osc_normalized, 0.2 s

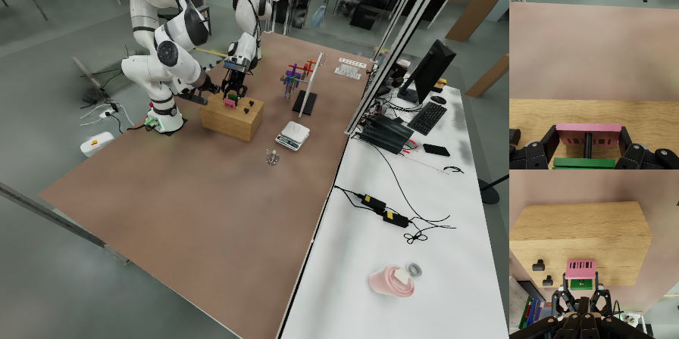R 309 -471 306, -7 67 -74, -99 -11 0, 0. L 320 -354 188, 8 -74 -67, -99 -11 1, 67. Camera 847 -1159 868, -23 55 -81, 88 47 7

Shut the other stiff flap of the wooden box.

[0.000, 0.000, 0.000, 0.000, 0.000, 0.000, 0.99, -0.006, 0.029, -0.001, 0.000, 0.000, 0.000, 0.36]
